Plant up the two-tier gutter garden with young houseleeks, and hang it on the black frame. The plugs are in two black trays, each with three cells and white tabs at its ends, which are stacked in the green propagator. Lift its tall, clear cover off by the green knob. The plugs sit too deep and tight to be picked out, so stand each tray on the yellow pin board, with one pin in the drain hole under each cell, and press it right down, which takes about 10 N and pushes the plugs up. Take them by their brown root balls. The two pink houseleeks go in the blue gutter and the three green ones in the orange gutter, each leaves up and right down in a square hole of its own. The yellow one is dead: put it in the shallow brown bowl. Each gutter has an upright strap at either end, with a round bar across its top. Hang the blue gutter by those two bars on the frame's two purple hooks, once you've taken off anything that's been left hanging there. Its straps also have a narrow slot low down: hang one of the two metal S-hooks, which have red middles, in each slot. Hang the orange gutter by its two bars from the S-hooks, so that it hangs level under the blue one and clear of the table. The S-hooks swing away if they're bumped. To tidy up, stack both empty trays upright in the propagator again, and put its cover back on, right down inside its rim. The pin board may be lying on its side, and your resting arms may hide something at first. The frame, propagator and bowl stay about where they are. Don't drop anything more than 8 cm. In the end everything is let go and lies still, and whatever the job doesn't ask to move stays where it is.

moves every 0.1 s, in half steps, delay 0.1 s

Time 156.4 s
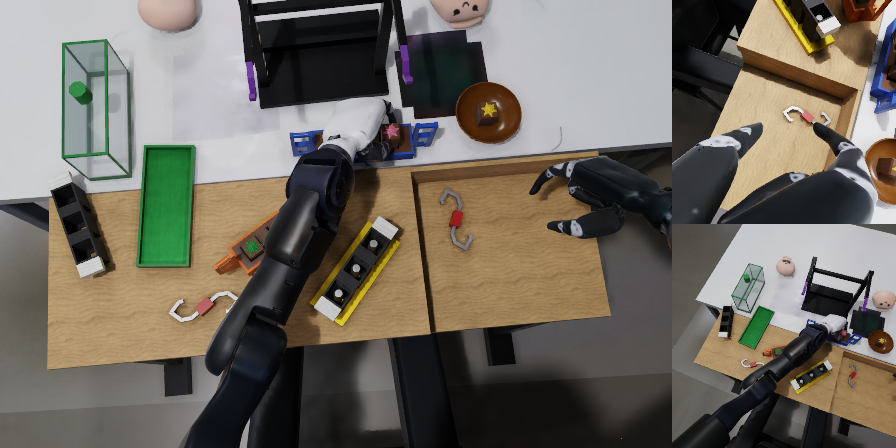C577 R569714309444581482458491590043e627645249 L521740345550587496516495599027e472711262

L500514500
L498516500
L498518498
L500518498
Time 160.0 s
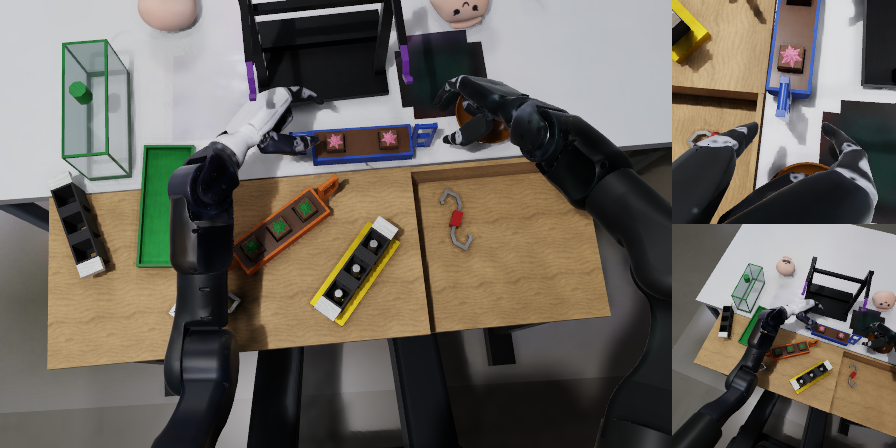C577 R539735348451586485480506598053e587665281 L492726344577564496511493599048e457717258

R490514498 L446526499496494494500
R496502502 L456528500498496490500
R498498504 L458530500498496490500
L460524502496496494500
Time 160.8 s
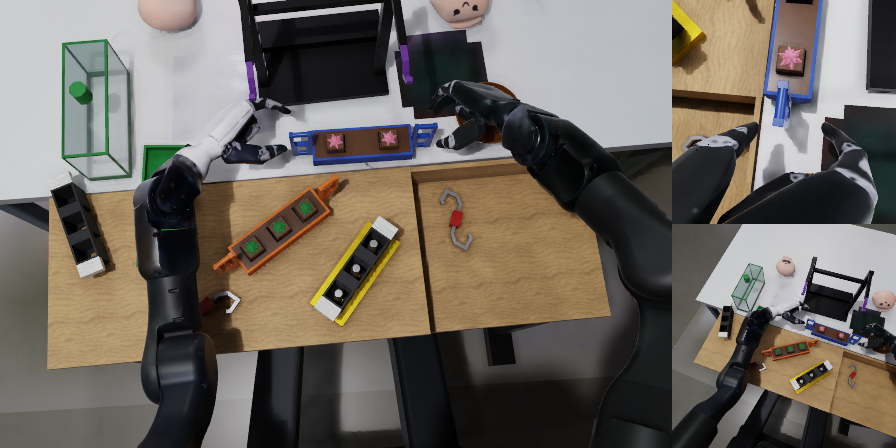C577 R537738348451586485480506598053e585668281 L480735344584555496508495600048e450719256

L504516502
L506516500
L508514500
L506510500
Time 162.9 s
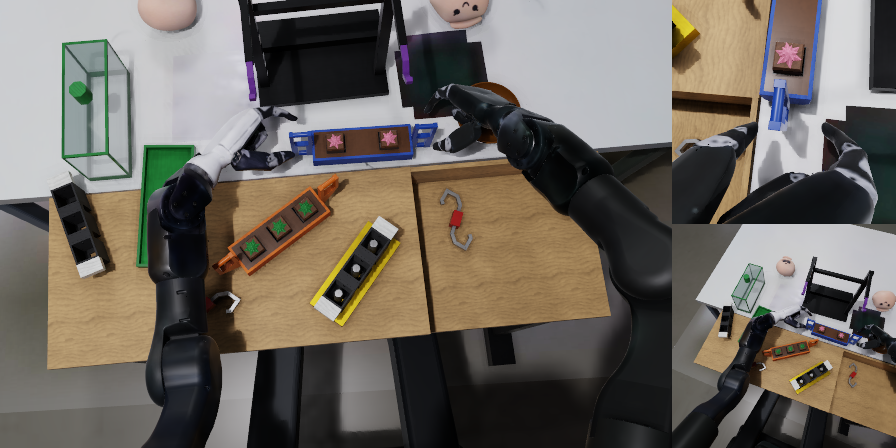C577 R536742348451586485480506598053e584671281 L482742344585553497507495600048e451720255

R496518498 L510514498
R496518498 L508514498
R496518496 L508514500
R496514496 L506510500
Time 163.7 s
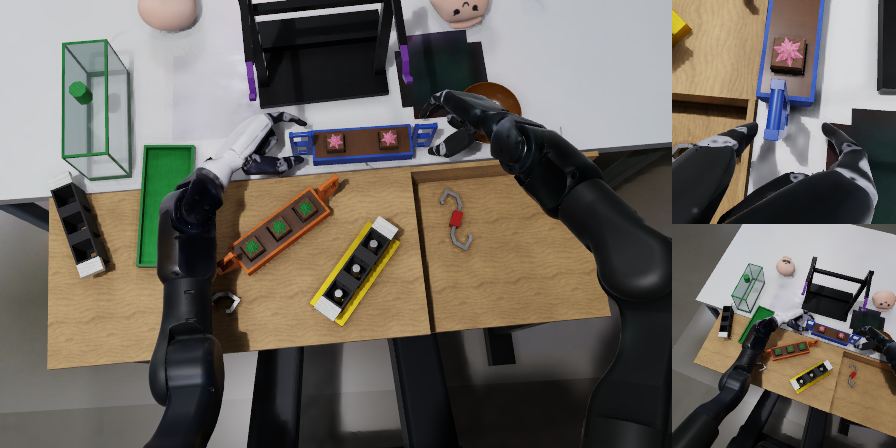C577 R535746348450586485480506598054e582674281 L486746343585553496508495600048e452720255

L488498501
L494500500
L500500500
hold
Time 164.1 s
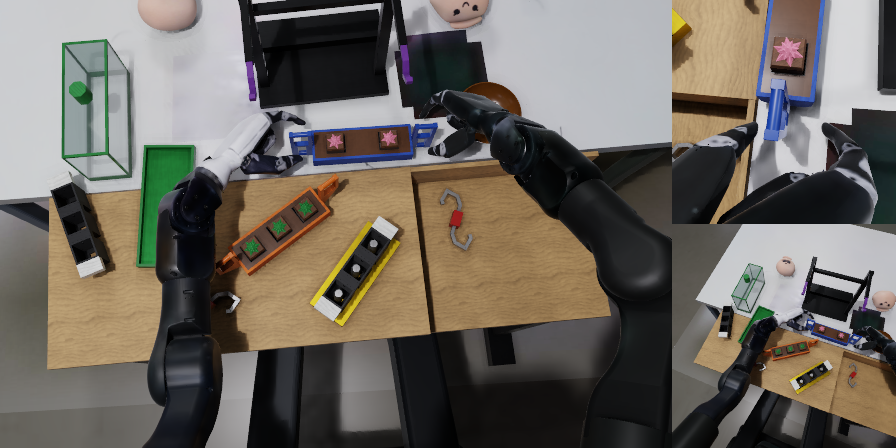C577 R535746348451586485480506598054e582674281 L485746344584554497507494600048e451720255

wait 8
L500498500e500502498
L504492502504500498500e494500500
L508482506506502498500e486496501
L506476510508502500500e480490505
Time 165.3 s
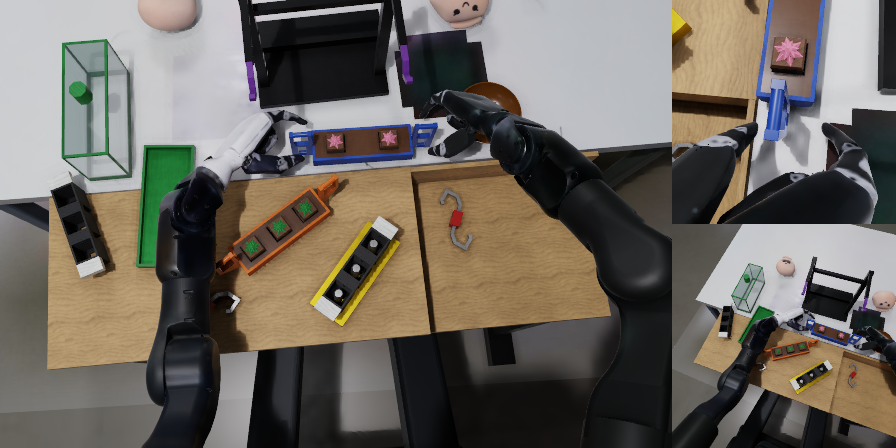C577 R535746348451586485480506598054e582674281 L486745344585553496508494599048e450720255

L503472512510502500500e472488507
L503472512510502500500e466484508
L502478508508502502500e464480508
L496486506e462480508
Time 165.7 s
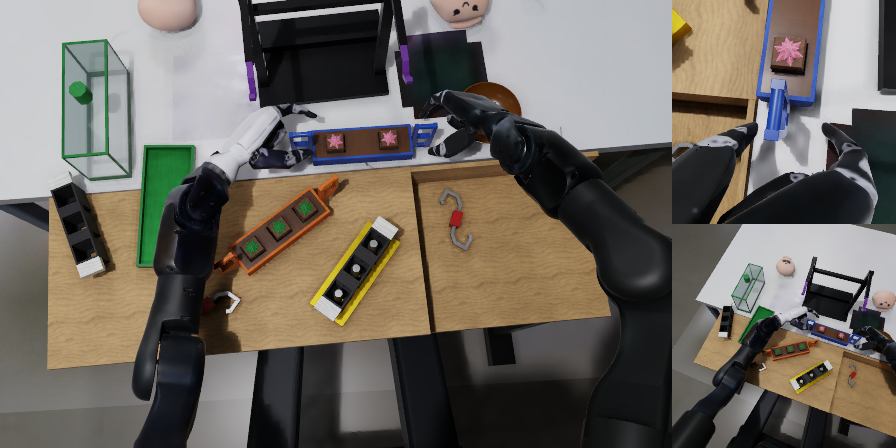C577 R535746348451586485480506598054e582674281 L490741345586551497511489599048e446718256

L490494504502500504500e460478508
L486504501500500504500e460476508
L478510501498496504500e462476508
L472518501494494506500e464478504
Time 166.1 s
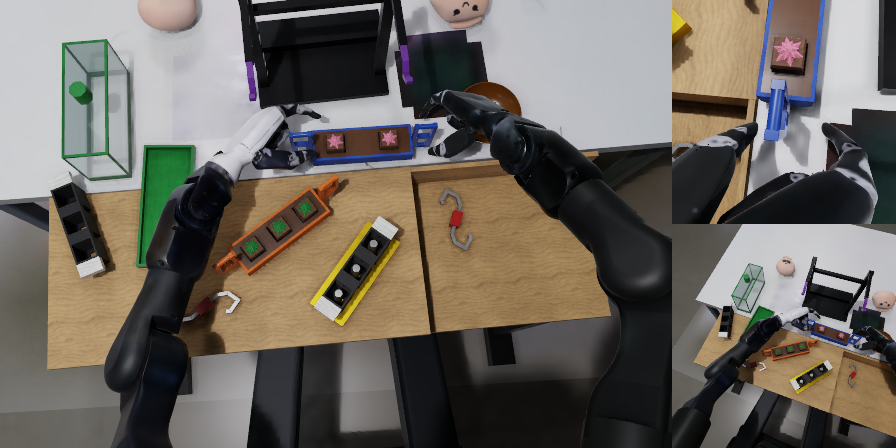C577 R535746348451586485480506598054e582674281 L491741344586551496511489599048e439714258

L468522500494494506500e468480504
L470518501496494504500e472482505
L474514501496494504500e478486503
L480506503e486490501
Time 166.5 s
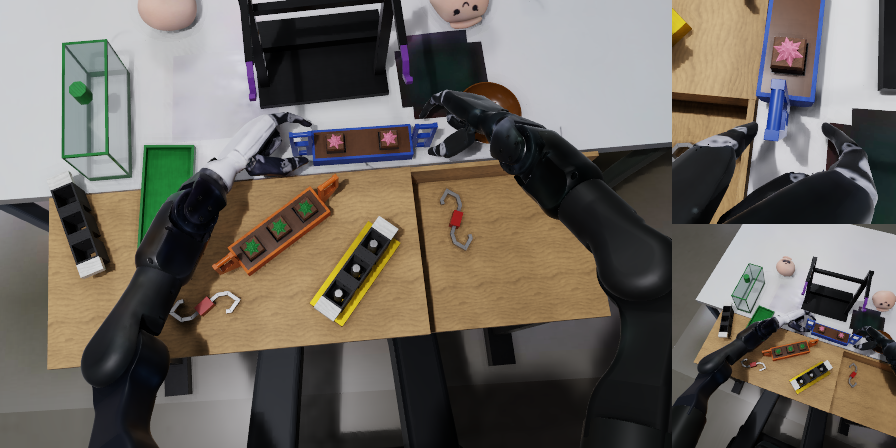C577 R535746348451586485480506598054e582674281 L487746343585552496508495600048e434711258

L488498503e494494502
L496494504
L500496504
hold
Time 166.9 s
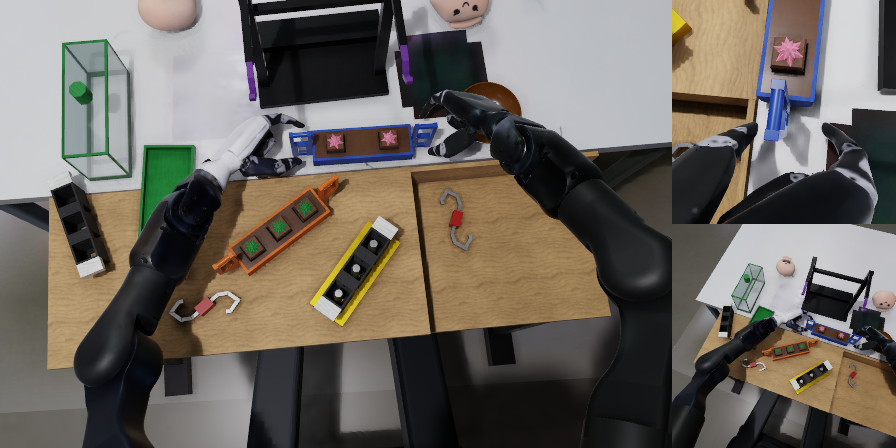C577 R535746348451586485480506598054e582674281 L485747343585553496507496600048e432710258

hold
L504496500
L502498500
hold
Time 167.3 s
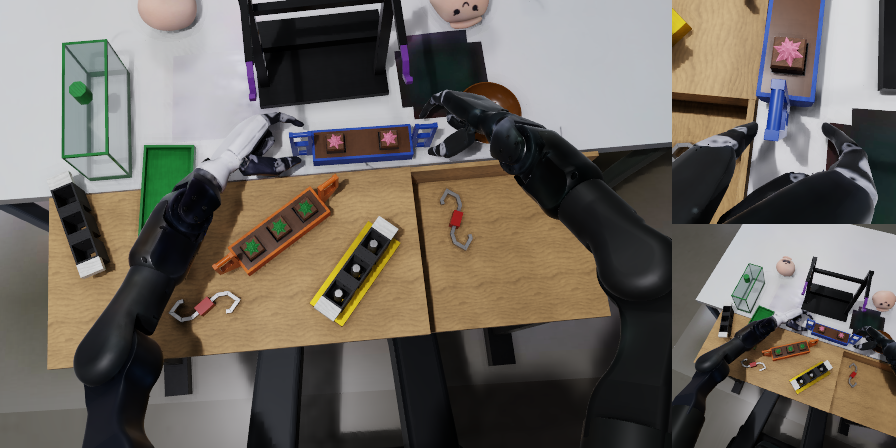C577 R535746348451586485480506598054e582674281 L484746343585553497507496600048e432710258

hold
hold
hold
R500500500500500498460 L500500500500500500460
R500500500500500498460 L500500500500500500460
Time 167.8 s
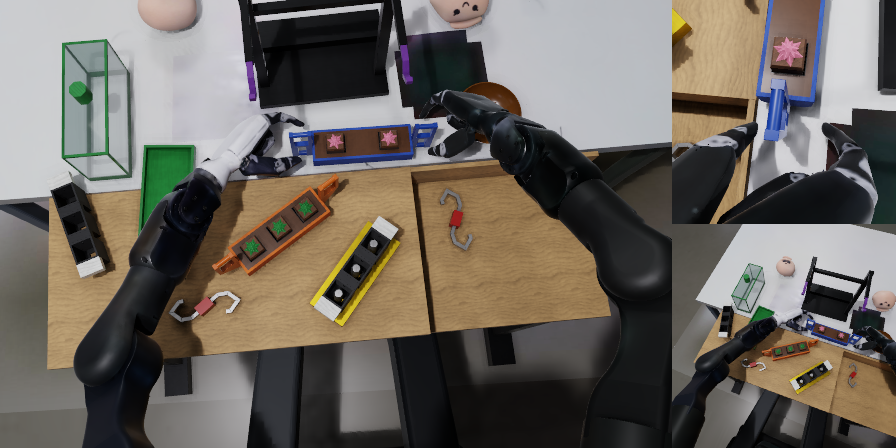C577 R535746348451586485480506598054e582674281 L484746343585553497507495600048e432710258

R498498500500500500467 L500500500500500500473
R500500500500500500485 L500500500500500500491
hold
hold
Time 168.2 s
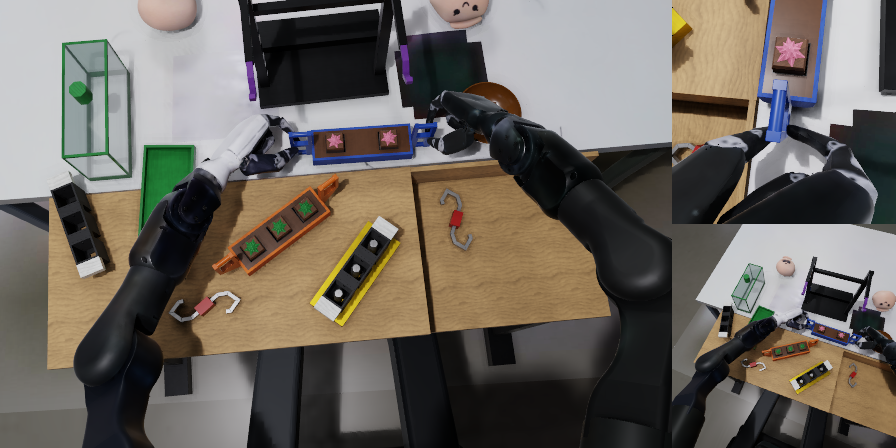C577 R535746348451586485480506598007e582674281 L484746343585553497507495600007e431710258

hold
R500464496500500504497 L498466496
R500428494500500508497 L496432492500500496497
R490402490497498522497 L487406481501500486497
R481392487494498536497 L477398477501498480497
R481396481492498540496 L471406469499498478497
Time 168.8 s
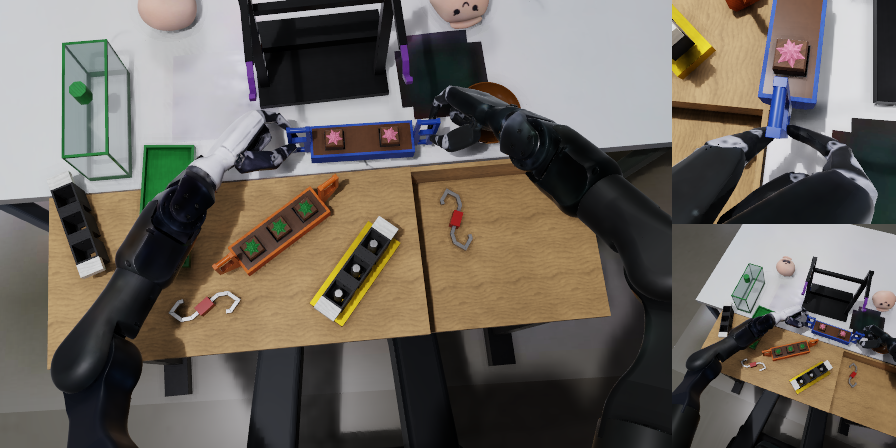C577 R534735345444581482479507598007e588668280 L483735341587549497505498600008e425708256

R483404477492498540496 L472412467497498478497
R485404479492500540496 L474412465499500478497
R485404479492500540496 L474410467499500480497
R485404479492498538496 L476410465499498478497e447470477
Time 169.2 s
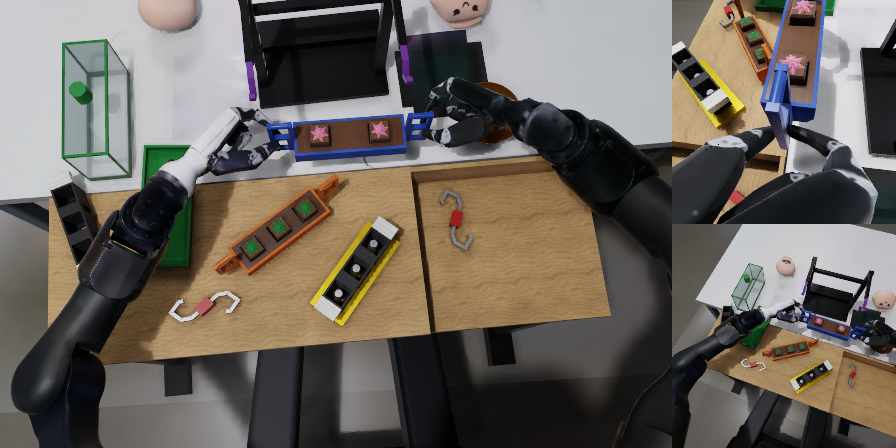C577 R529718340425562476475508597008e596663278 L479718335594535498502500600008e415706251

R485406477492498538496e539502480 L476410465499498478497e445462477
R487418481492500536496e533508482 L475418471499500484497
R493436486490500534496 L479428477499500486497
R496450506495500520496 L486440497500500490497
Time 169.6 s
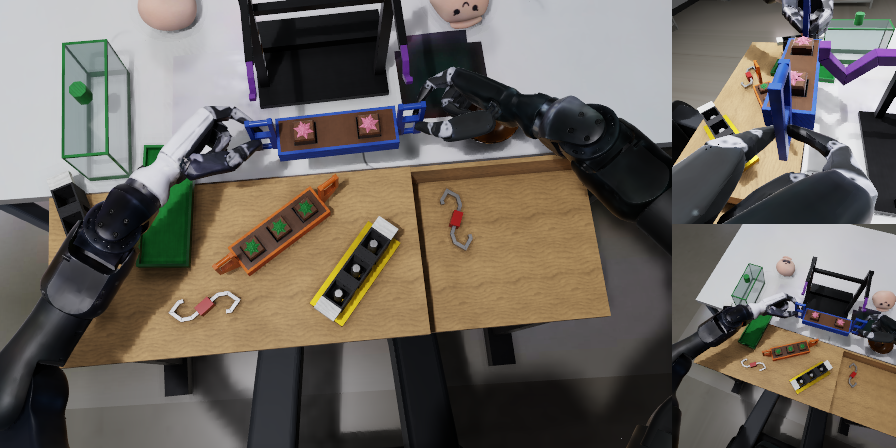C577 R524700335413539471471507596007e601662275 L474702330598520499501503600008e406700248

R495454526500502508496 L491444518e487446519
R497468524 L495460518e489452518
R497478516 L493464512508500502497
R500488508 L498480502
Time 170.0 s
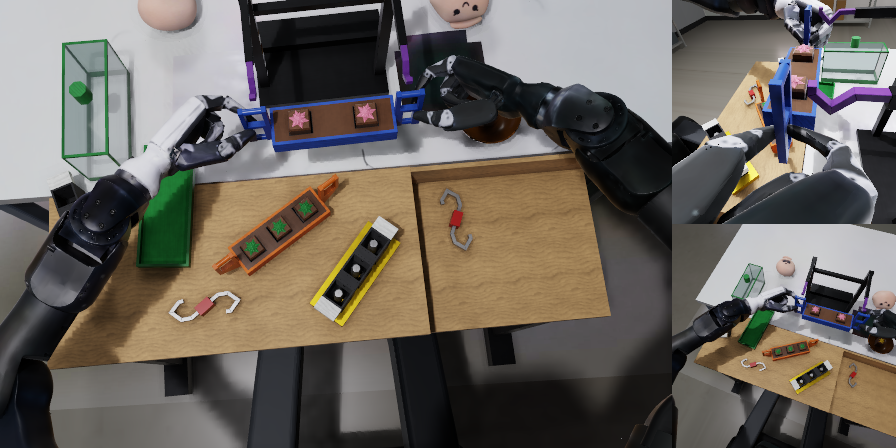C577 R523694337411534470470507595007e600662275 L473696332599517499501504600008e404695249

R500494504 L500488500
R502494504 L500488500
R502494504 L500490500
R502494504 L500490500
R502498504 L500494498
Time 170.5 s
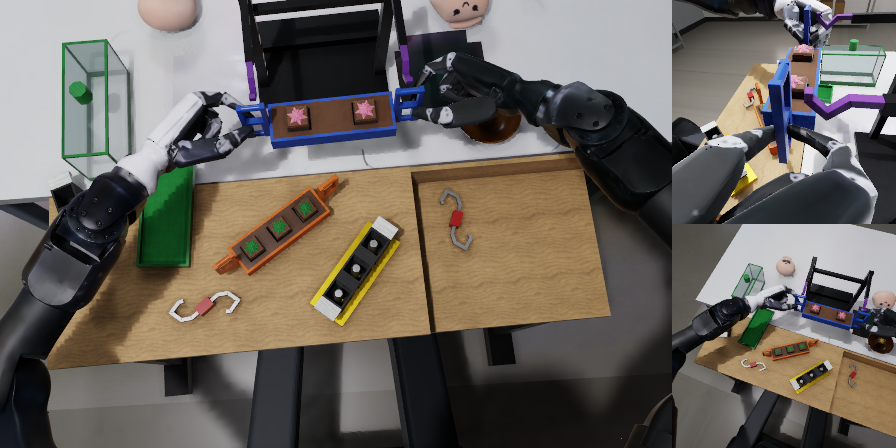C577 R523694337411534470471507595007e600662275 L473695332598517499501503600008e404694249

R502498502 L500496498
hold
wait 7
R503502512500498502496 L502498506500500502497
R503504520502498504496 L503494512500498504497
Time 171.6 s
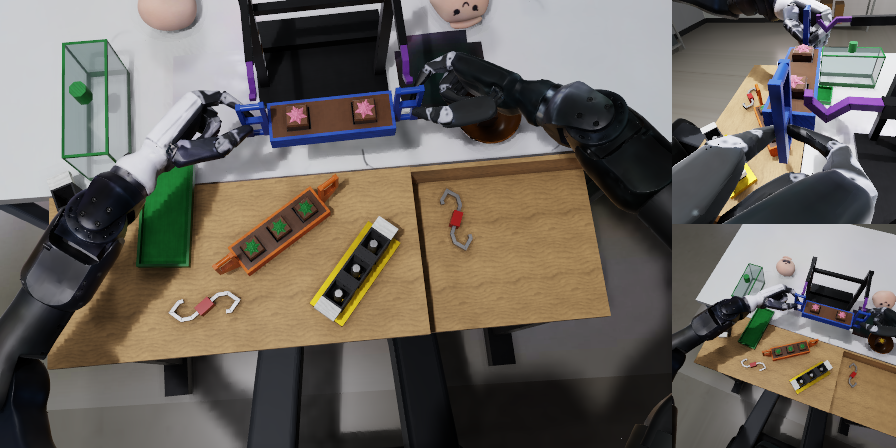C577 R523693338411533470470506595007e599662276 L473694332598518499501502600008e404693250

R501504530 L501498526
R498506536 L498502534e509468524
R496506534 L498506534e509466522
R495504530 L494496532
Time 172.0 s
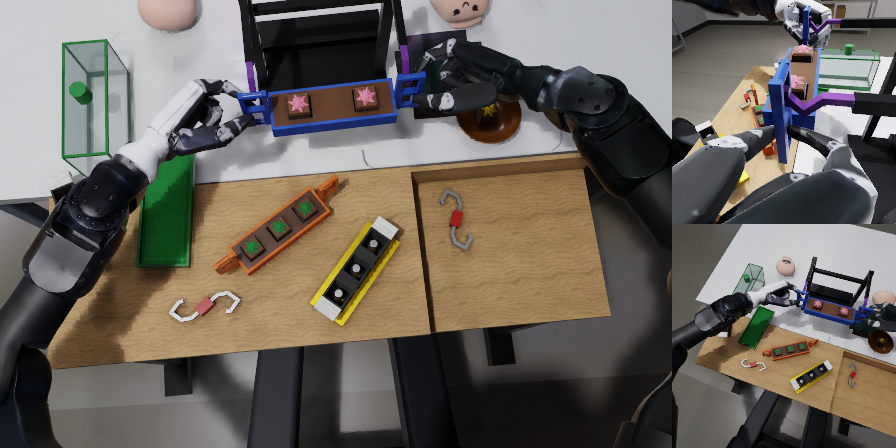C577 R523693343410532469469506595007e595664278 L473694336598518499501502600008e405691252

R495508520 L495504520
R498514510 L497514512
R500514504 L500516506
R500518500 L502520502e500492502
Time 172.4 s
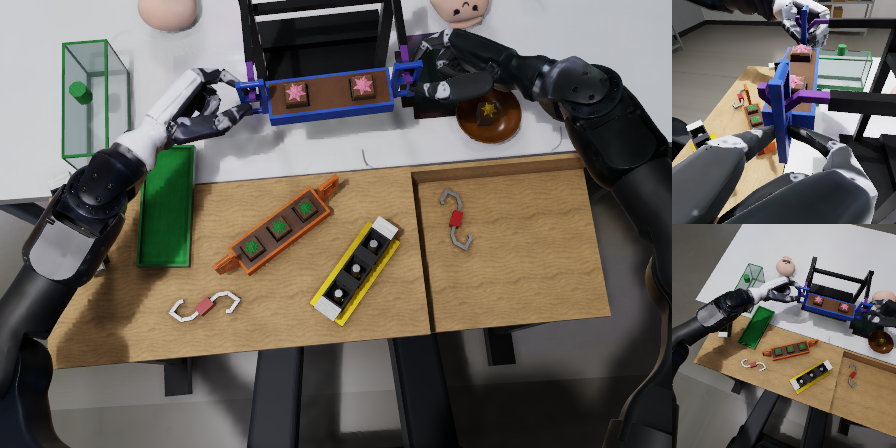C577 R522694346410531470470504595007e591666280 L472694339598519500500501600008e407688254

R502520500 L502522502e498490502
R500522500 L498518504
R500522500 L498518504
R500516500 L498516502
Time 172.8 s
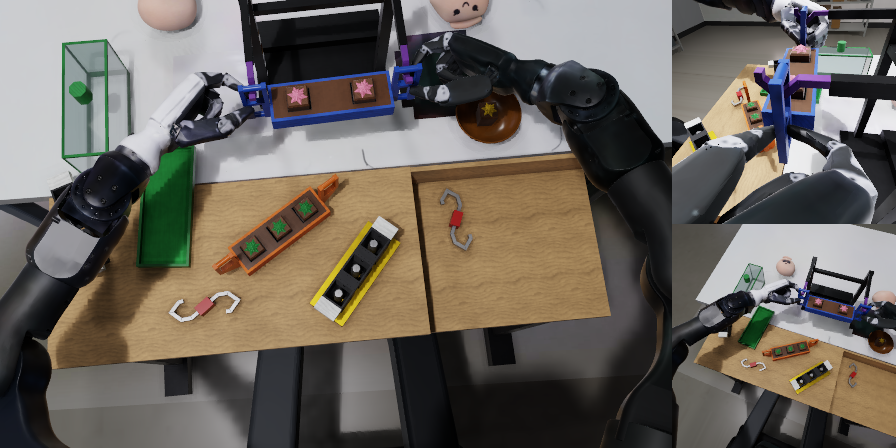C577 R523697346410531470470505595007e590667280 L473697339598519500500501600008e407688255

R500512498 L500514502
R502508498 L500510502
R502506500 L500508502
R502506500 L500508502
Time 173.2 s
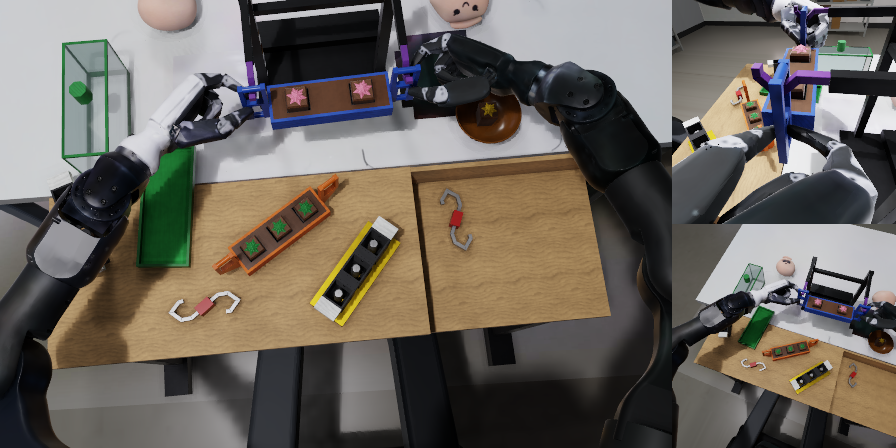C577 R522697346410531470470505595007e590668280 L472698339598519500500501600008e407688254

R502506498 L500508502
R502506498 L500508500
L500506500
L500504502
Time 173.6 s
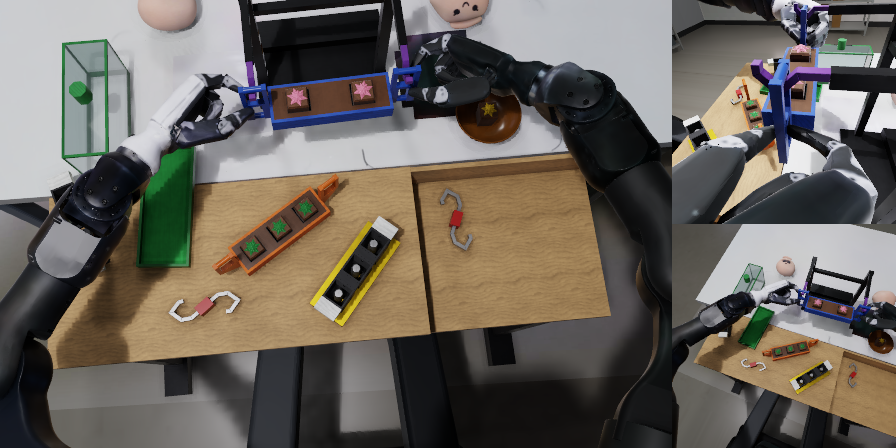C577 R523698346410531470470505595007e590668280 L473698339598519499500501600008e407688255

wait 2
R500500500500498500537 L498502500500498502540
R500500500500498500537 L498502500500498502540
R496500498500500500522 L498500502500500500540
R488500491498496502506 L496502504500498500535
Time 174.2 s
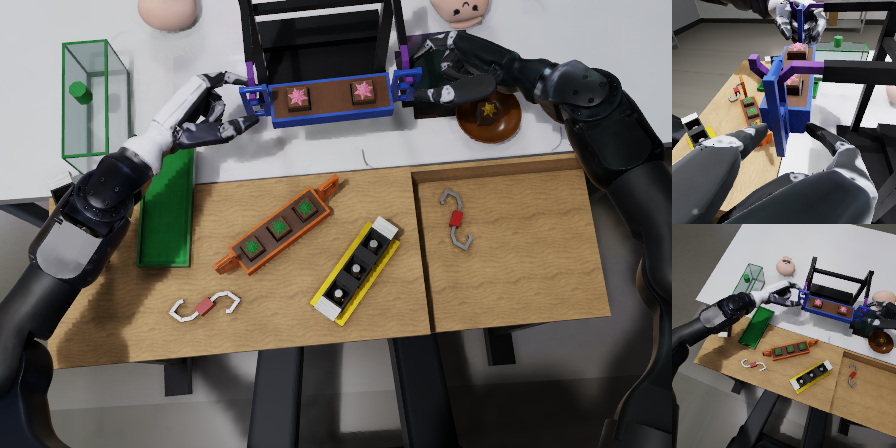C577 R524698348410532472472505596033e590668280 L473698339598519499501501600040e407688255

R490500494 L498502502500498500525
R492500496 L500500500500500500511
R494500498
hold
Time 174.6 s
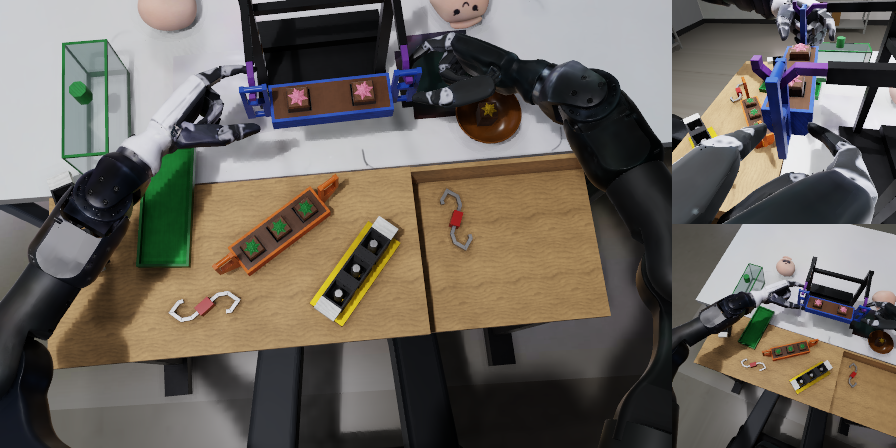C577 R524698347410532470470505595035e590668280 L473698339598519500500501600067e407688255

hold
hold
R512486503 L488486497
R524470505 L476474495
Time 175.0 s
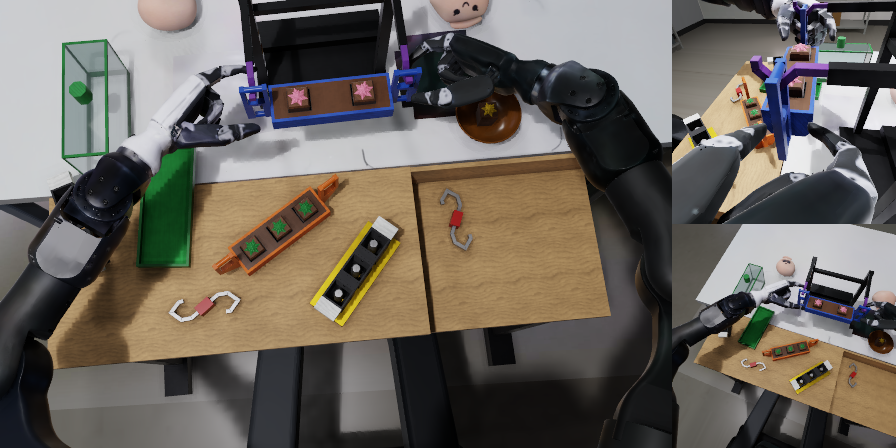C577 R524698347410532470470505595035e590668280 L473698339598519500500501600067e406688254

R534460504 L463470488500500504500
R544454502 L455470484502498508500
R551472486 L455498468501498516500
R554490469 L460526454499498522500
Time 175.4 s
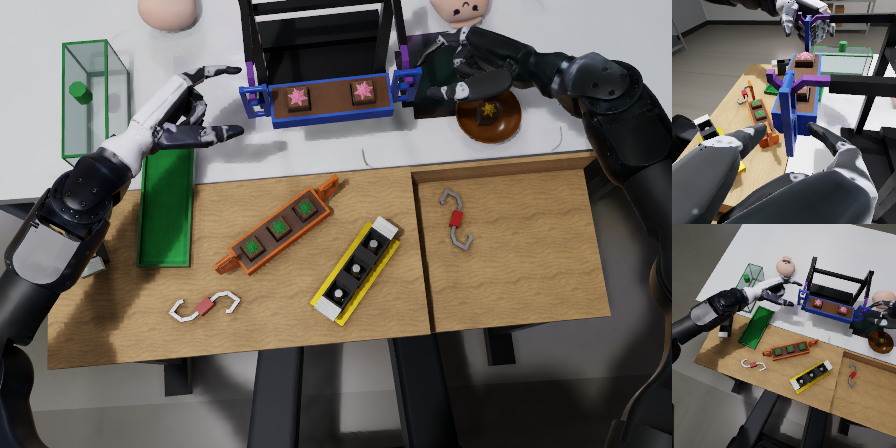C577 R529693346410531469469505595035e593665278 L467694337597522499500501600067e402684252

R558502461 L461542446499498524500e452470456
R549504476 L470534465497498516500e467472470
R551506474 L468524464499496516500
R554508463 L468522458503496520500
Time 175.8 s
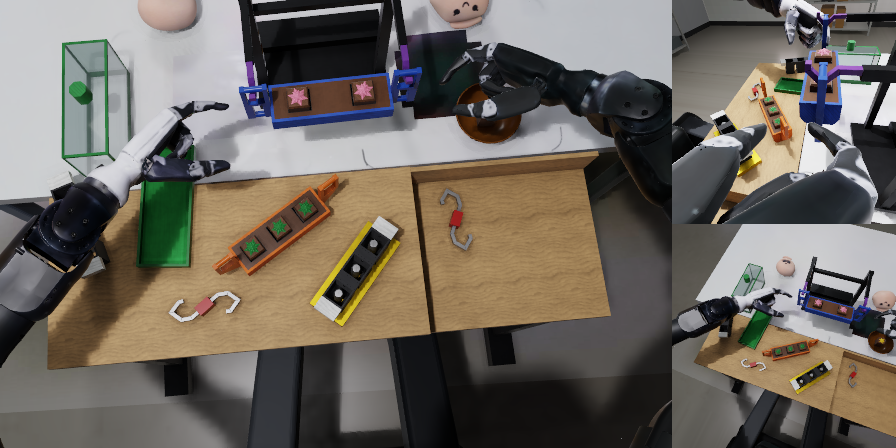C577 R536692340410531469469505595035e604663273 L463702328594535499500503600067e395680245

R560512451 L467538444499498524500
R556510469 L470536461497498516500
R556510469 L470534461497498516500
R558510461 L468540452499496522500e475466469
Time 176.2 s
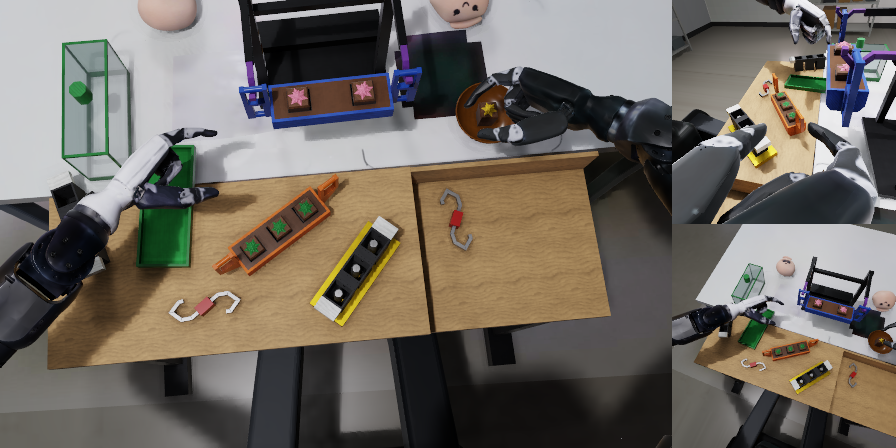C577 R544693332410530469469505595035e613662267 L458707320589546500499502600067e390677239

R562512451e557506445 L467546442497496524500e474460465
R554510469502506496500e544510456 L472520463499498516500
R554518465498506498500 L474512467503498516500
R558520455 L470528457501498522500
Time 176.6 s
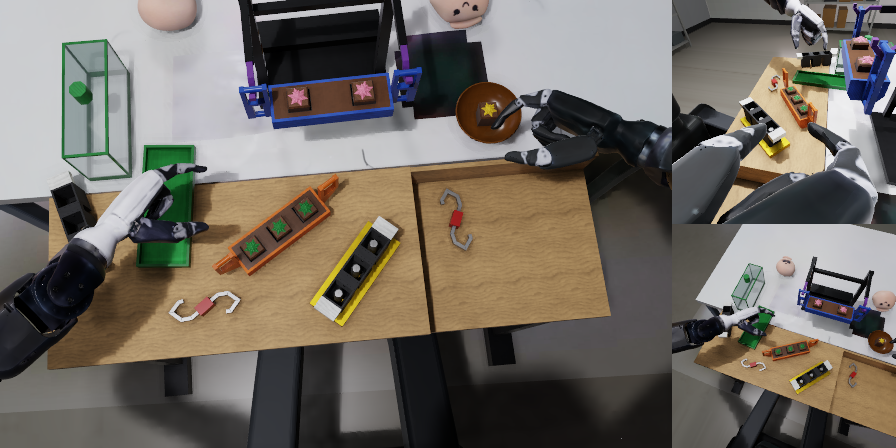C577 R553694325410531470470504595035e621662259 L454715311582558500498504600067e387673234

R563518447 L469542444499498524500
R550512464 L474532461499498516500e489474481
R550512462 L476532459497498516500e491470486
R554510455 L474526457499498520500
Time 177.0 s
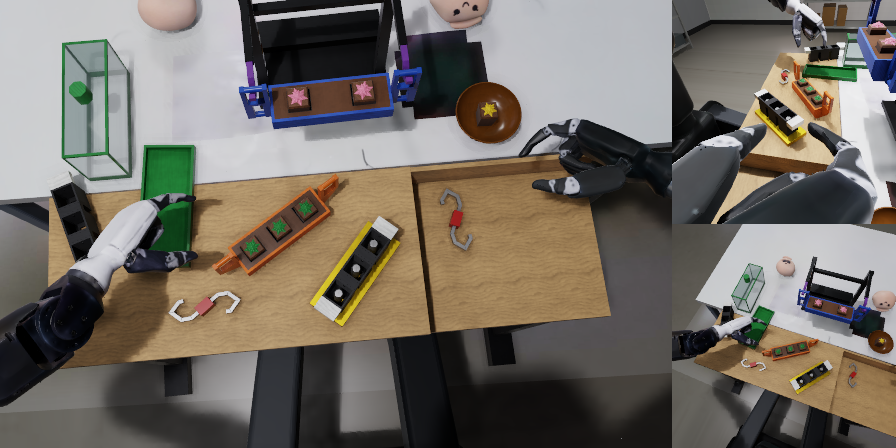C577 R561697317409531471471505596035e628662251 L449723301573569499497505600067e384670230

R561516447e537508440 L472526451503498522500
R550512464e528512451 L478522463501498516500
R529520479496504496500 L478532457497498516500e496480492
R515520489496502496500 L474538453497498520500e496480494
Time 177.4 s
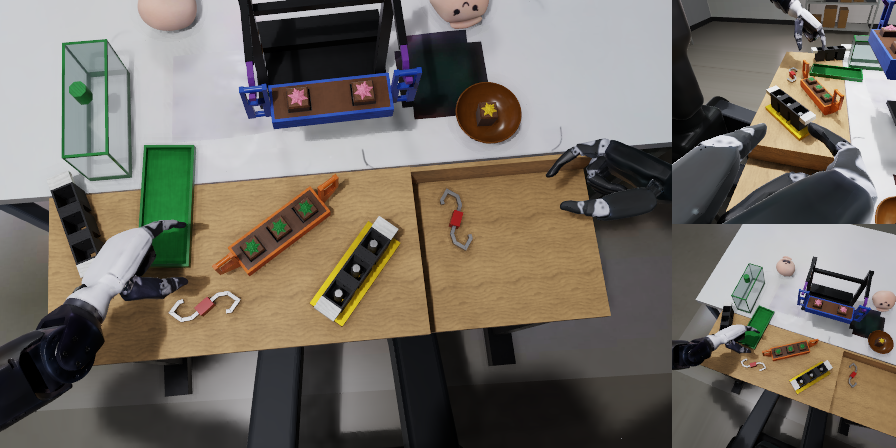C577 R569697310409531471471503596035e632663243 L445729293563577500495504600067e383668227

R502508494 L472536449499500524500
L483516471503500516500
L485522469499500512500
Re502514496 L484528465497498514500
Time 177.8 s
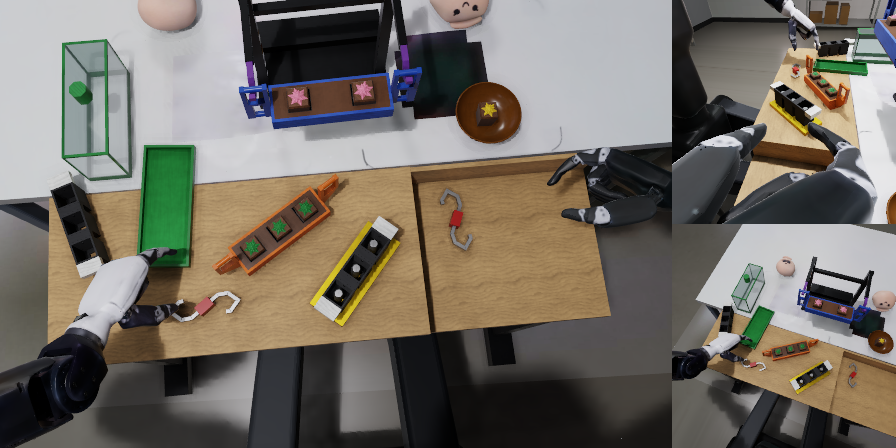C577 R570699309410531471471504596035e633663242 L441736285553585499494504600067e382665226

Re502516494 L485520471499500514500
R502508496 L496502490504502510500
R500508496 L506504502506502504500
R498496502 L512510505
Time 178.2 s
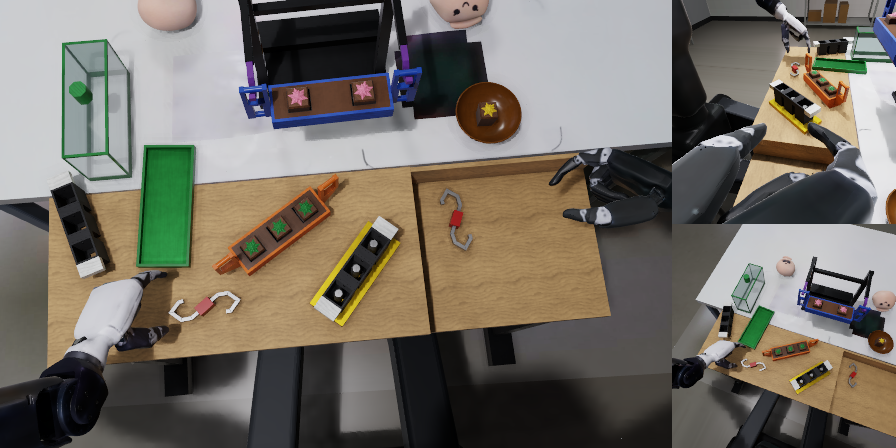C577 R570699309410532471471504596035e633664242 L437741278545589499492505600067e384662229

R500496502 L512516503
L508520498e516498535
L506520498e520494539
L512510507
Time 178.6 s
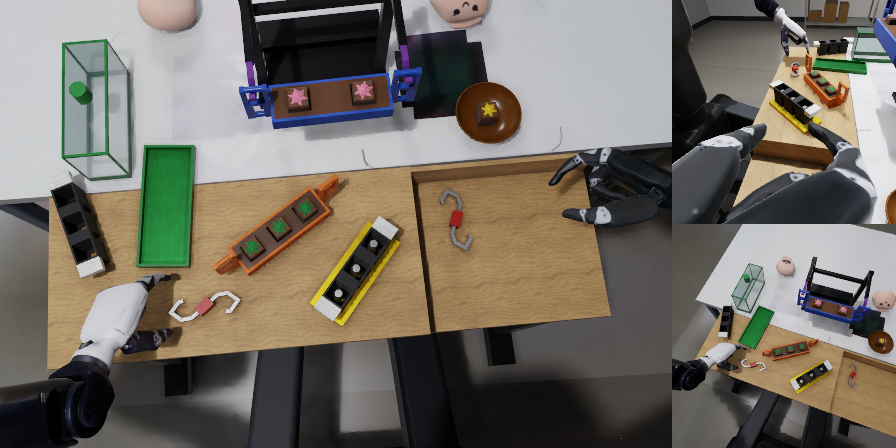C577 R570699309410532471471504596035e633665241 L437745277544590498492506600068e385663233

Re500514496 L515502515
Re500516496 L508508504
R500506498 L504506500e513494521
R500506498 Le511492519
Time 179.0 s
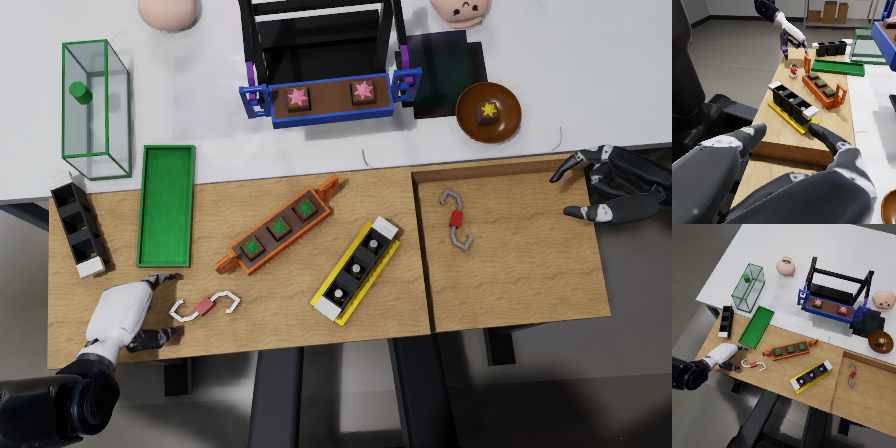C577 R570698309410532472471504596035e633666241 L439746278545590499493504600068e387663236

R500496502 L506496508
R500494502 L508492510
L504496506
hold
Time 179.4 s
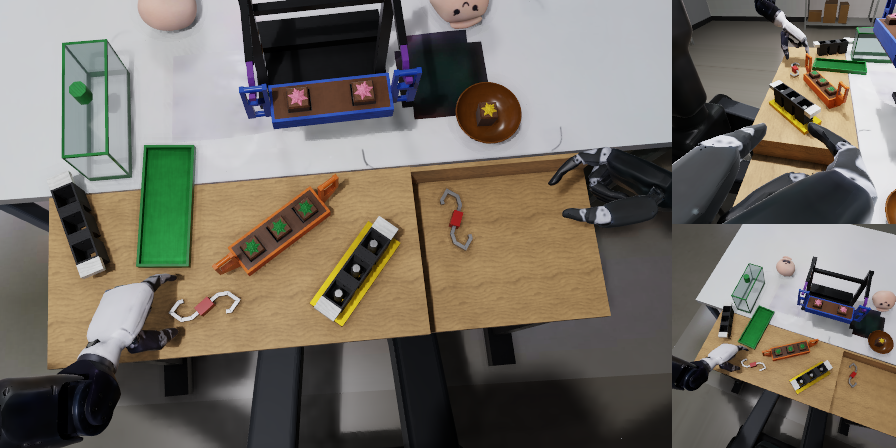C577 R570699309410532471471504596035e633667241 L439746278545590499493504600068e388663238

hold
hold
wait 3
L502514498
L504524498
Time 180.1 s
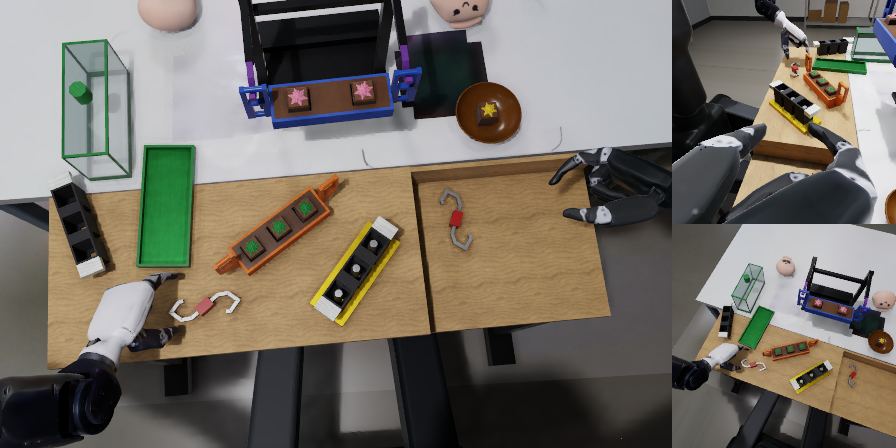C577 R570699309410532471471504596035e633667241 L439746279545589500493503600068e389663239

L506524494
L508522494
L506520496e513512519
L506520496e513510519
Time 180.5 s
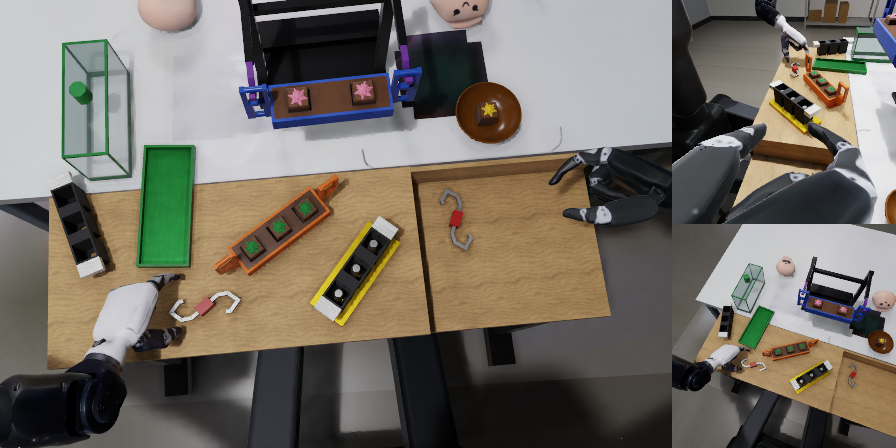C577 R570699309410532471471504596035e633667241 L440750279545590500493503600068e390666240

L508516498
L508514500
L506516498
L504512496
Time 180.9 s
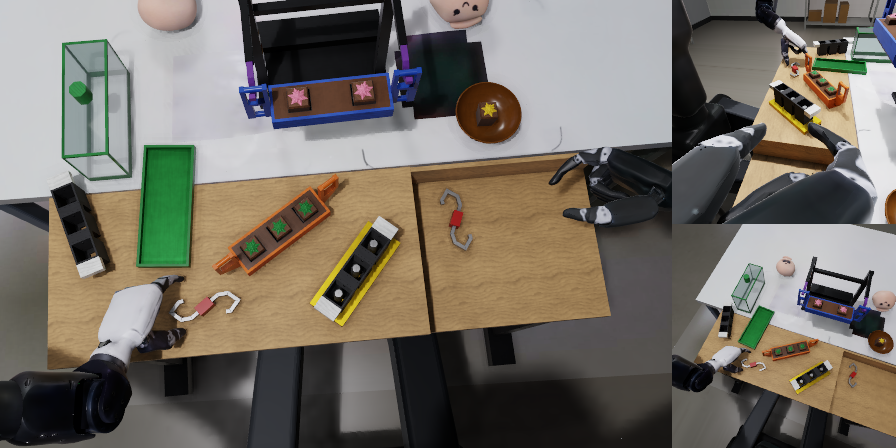C577 R570699309410532471471504596035e633667241 L440752278544590500493504600068e391667243

L504506496
hold
hold
L502502500500500502460
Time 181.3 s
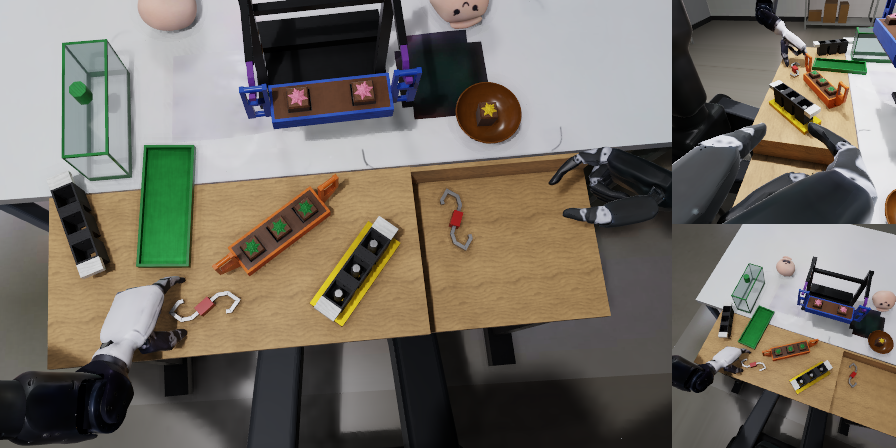C577 R570699309410532471471504596035e633667241 L441754278544590500493504600068e392668243

L502502498500500502460
L502500498498500500460
L500500498498500500471
L498500500500500500471
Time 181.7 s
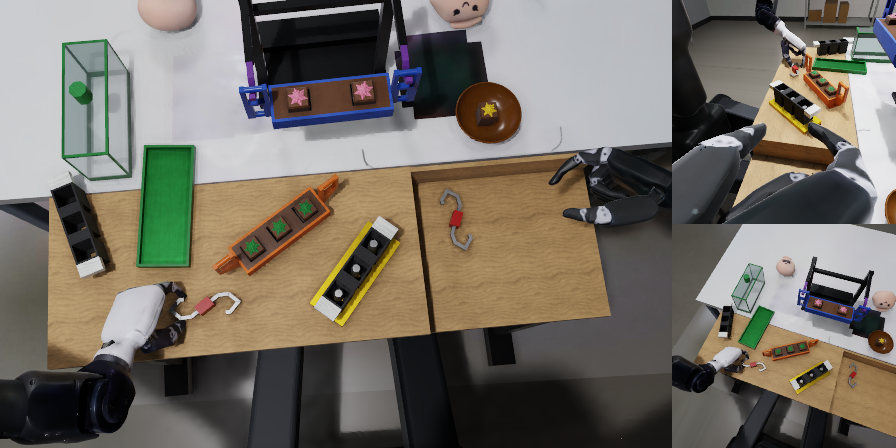C577 R570699309410532471471504596035e633667241 L441754278544590500493504600033e392669243

L498502498500500500471
L498470498
L496442498
L500414508501496486490
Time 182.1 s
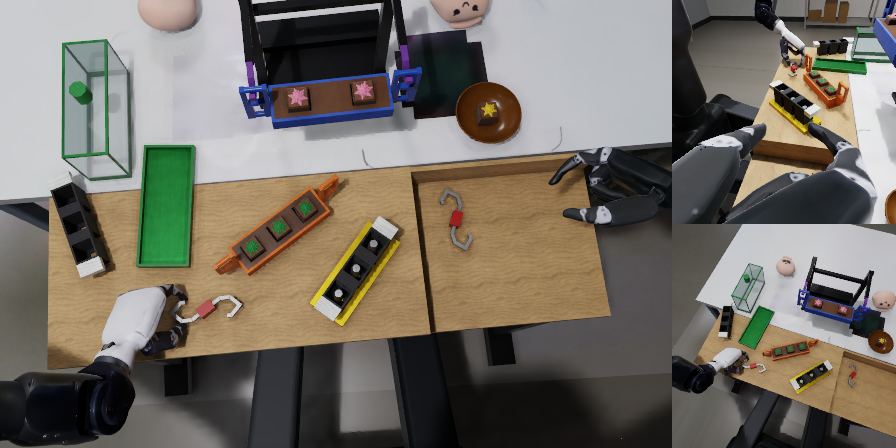C577 R570699309410532471471504596035e633667241 L442752277544590498494506600033e391667242

L505402518503494474490
L505402522506492466490
L503408522506490464490
L501414518504490464490
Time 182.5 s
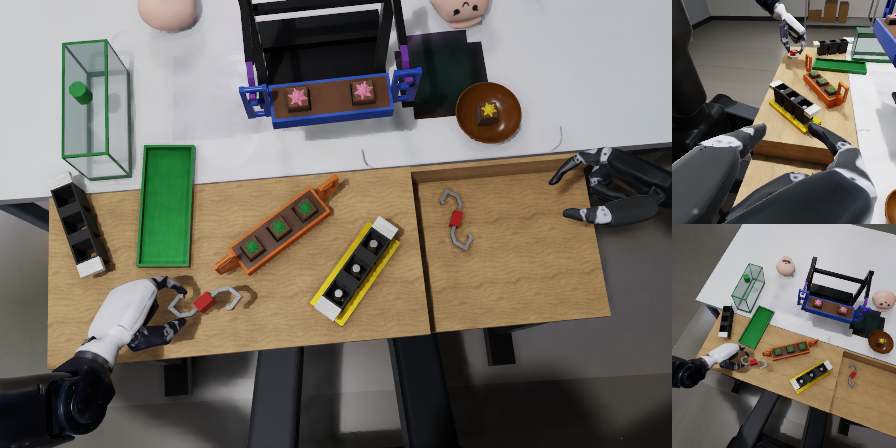C577 R570699309410532471471504596035e633667241 L445736278561579497493509599033e387656235

L501414516504490462490
L503416516504490462490
L501418516504490464490
L503424520502492464490
